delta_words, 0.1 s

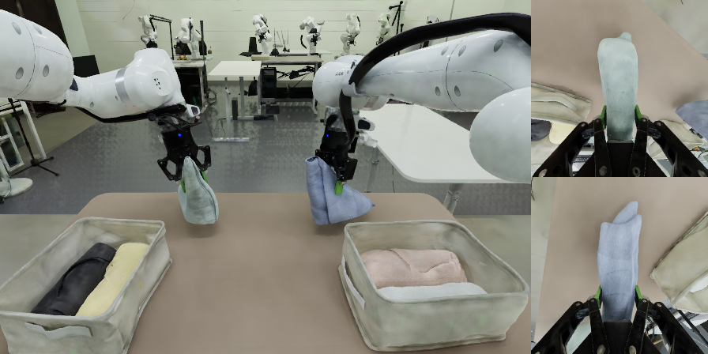R 183 425 717, -8 97 -23, 50 -16 -85, 63. L -197 407 703, 22 97 -12, 87 -14 47, 54. Camera 556, 0 48 88, 100 0 0

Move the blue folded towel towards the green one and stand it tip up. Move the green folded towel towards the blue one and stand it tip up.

R left 31 down 4 away 6 tipaway 0 close 40 L right 31 down 6 near 2 tipaway 0 close 39
